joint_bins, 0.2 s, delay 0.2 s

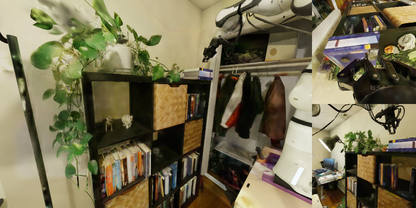R joints -14 -8 -13 -92 11 113 -20, 574 -250 164, 49 -2 -87, 14 99 6, 34. Camera 66 683 -46, 77 -61 -19, -61 -79 2

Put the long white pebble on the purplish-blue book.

127 141 127 141 131 128 125 0
